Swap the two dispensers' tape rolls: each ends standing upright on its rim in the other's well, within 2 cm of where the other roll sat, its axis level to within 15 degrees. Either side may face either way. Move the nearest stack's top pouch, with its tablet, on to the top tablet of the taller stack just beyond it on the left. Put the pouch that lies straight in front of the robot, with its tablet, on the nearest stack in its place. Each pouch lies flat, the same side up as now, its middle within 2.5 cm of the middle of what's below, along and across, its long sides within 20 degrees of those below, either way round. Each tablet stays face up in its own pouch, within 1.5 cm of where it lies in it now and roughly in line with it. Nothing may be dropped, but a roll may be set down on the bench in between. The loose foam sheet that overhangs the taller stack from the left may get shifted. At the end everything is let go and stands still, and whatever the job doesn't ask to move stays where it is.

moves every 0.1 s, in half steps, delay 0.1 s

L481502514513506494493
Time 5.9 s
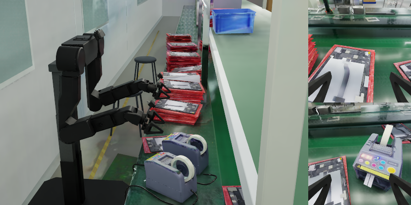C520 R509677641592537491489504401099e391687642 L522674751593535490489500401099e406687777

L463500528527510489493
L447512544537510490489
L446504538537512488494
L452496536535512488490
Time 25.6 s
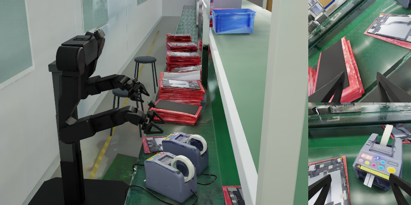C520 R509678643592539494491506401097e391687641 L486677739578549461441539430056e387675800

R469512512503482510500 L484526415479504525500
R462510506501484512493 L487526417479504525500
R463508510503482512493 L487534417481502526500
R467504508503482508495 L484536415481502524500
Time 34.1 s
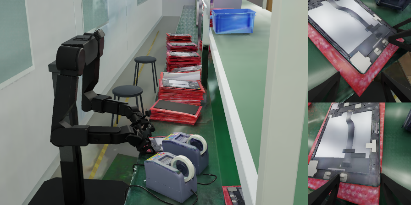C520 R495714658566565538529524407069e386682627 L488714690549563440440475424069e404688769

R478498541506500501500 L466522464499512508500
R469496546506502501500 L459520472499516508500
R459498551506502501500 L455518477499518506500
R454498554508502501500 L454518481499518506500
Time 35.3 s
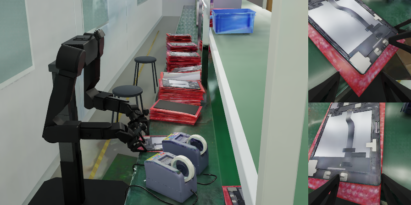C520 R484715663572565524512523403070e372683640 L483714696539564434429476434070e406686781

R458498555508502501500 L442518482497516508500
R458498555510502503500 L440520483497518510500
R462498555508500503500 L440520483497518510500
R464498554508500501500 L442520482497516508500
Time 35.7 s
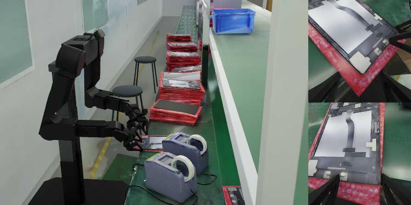C520 R480715666573565521507523403070e368682644 L480714698536564432425476438070e406685785

R473498549508498501500 L447520478497512508500
R479498545508496503500 L449520474499510510500
R485496524508494501500 L454518485497508510500
R485494508508492501500 L458516499497508510500
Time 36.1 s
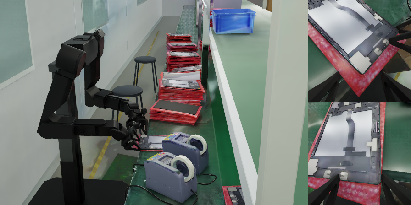C520 R478715667573564522507525403070e366682645 L479714700534564431424476439070e406684787

R485494492506492501500 L461516510497508510500
R487492475 L467514514499506508500
R491494473 L473516511501504506500
R491472473 L475494509501504506500
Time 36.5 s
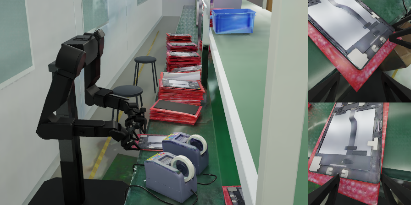C520 R477714666572564526510527404070e365681643 L477714702532564430423474442070e406683790

R488450481500504500500 L477470507499504506500
R492452487500504496500 L480474498
R495470491499502494500 L481496496
R491492493 L477514493501502506500
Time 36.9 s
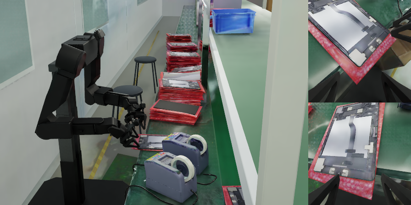C520 R477709665572564526510527404070e365681642 L477708704531563429422474442070e405682792

R491494491 L477516495501502506500
R491494491 L479516492499502506500
R493494491 L479516492499502506500
R493494491 L479518494501502506500
R493494491 L479518492501502506500
R493494491 L479518492501504506500
R493494491 L479516492499504506500
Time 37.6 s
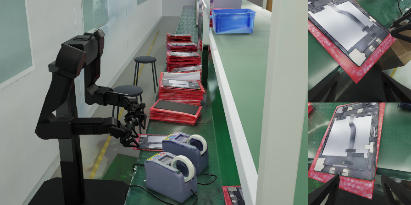C520 R476709664572565526510527404070e364681642 L477708704531564429423474442070e405682792

R493494493 L479516494501502506500
R497496494 L479518494501502506500
R500498496 L479516492501502506500
L479516492501502506500
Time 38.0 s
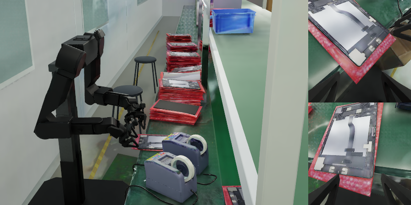C520 R475708664571565525509527404069e364681642 L477708704533564430422476442070e404682792

L479516492499502506500
R505470487496504500495 L473514489504504496500
R511444477492506499495 L469516489508502485500
R523418471489504493500 L458514485508504485500
R520442482491502493500 L458514483504506496500
R527440475491506491495 L464510482503504494492
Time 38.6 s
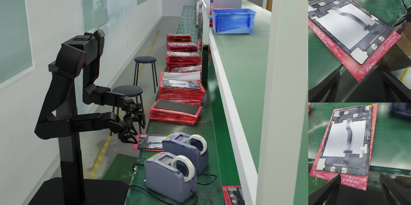C520 R476699660572566520507522403066e365681642 L475709704539563433421487441070e401682792

R523440469490508497495 L466510484508502485492
R532420464487508491500 L453512479508504485500
R530438479493504489500 L455514479504506496500
R525450469491508493495 L464512480503506494500
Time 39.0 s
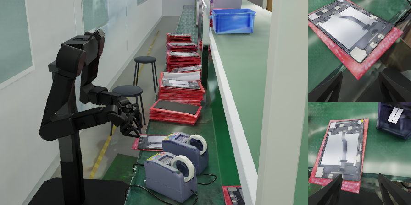C520 R480689654573567512502516401060e371683641 L473708705549561438420504440062e397681792

R523454455490514497495 L468510481506504485500
R538434445487516491500 L455512479508504485500
R528448467491510491500 L455516479504504496500
R526460465493512493495 L459512476502504496493
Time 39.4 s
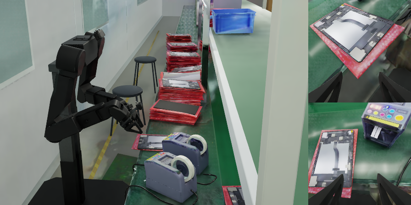C520 R484681647575566502494510401057e377684640 L471709704556559441421516441062e394681792

R527464451491518495495 L467508478506504485493
R537454437489522493500 L457512475508504485500
R530464462493512493500 L457514475504504496500
R528470463493512495500 L461514474504504496500
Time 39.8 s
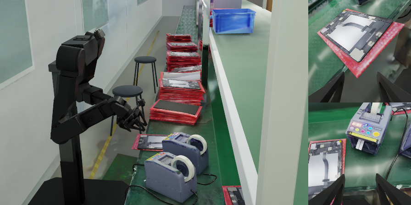C520 R488675637576564489482504402052e385686638 L469708704565553445425532442054e391680792

R526472449492518497500 L467512478507504487500
R537460433489522493500 L459518474507504487500
R530472458493514495500 L459524476506504497500
R514496482 L459530476509504495492
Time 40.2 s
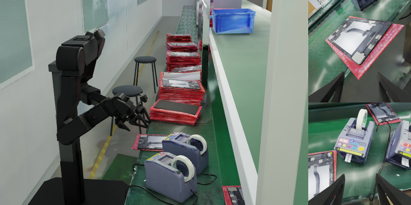C520 R492668628577559478472500404052e390686637 L468706703571547447429543444054e388680791

R506510497 L463528476516504480492
R506510497 L454536471518504480492
R504510498e505498491 L452544469520504482500
R504510498 L458544470522504481500
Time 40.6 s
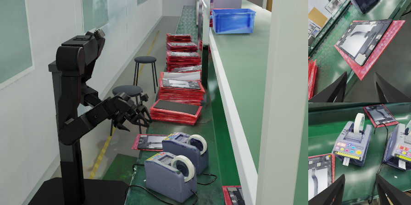C520 R492668627577560477471501404052e392686636 L467706702582534454445568452043e386680788

R506508501 L460546470524504483500
R507508505 L462548468524504483495
R507510507 L464550468524504483495
R505510506 L468552469526504483494
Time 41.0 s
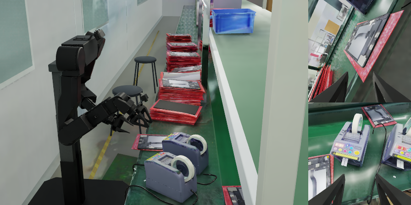C520 R492668627577560477471500404052e392686636 L465708699588524458459583463038e385681785

R507510505 L474552469526502481500
R507508505 L480550468526502481500
R507510505 L484550466528502483500
R507510505 L485540474517504494500
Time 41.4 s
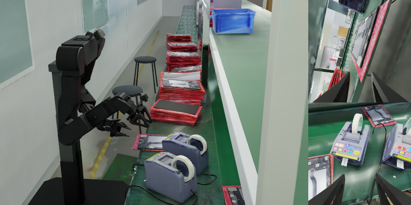C520 R492668627577560477471500404052e392686636 L465713697592513463478596480036e386683780

R505510506 L483540474515504494495
R507510505 L485532476517502488495
R507510505 L485538472517502492500
R507508505 L485534472519504490500
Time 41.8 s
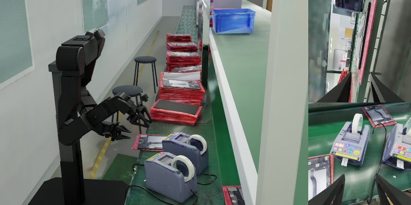C520 R492668627577560477471500404052e392686636 L465715696593508465488599489031e388684778

R505510506 L485534474519504488500
R507510505 L485536474519502488500
R507510505 L485532476512502497500
R507510505 L481528478505504506500
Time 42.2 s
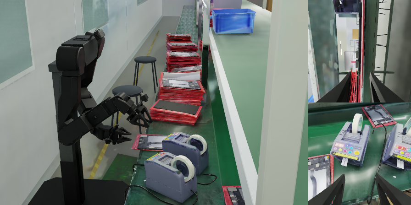C520 R492668627577560477471500404052e392686635 L465717694594501466499600500031e391685775

R505510506e505498491 L482520482503504506500
R507510505e505498491 L482518482503504506500
R507508505 L482518482503504506500
R507508505 L482516482503504506500
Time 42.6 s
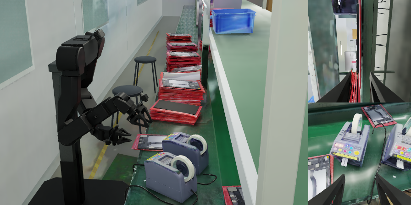C520 R492668627577560476471500404052e392685635 L465717694594501466499600500031e391685775

R507510505 L482516484501504506500
R505510506 L482514484
R505510506 L484516484
R507508505 L484516484
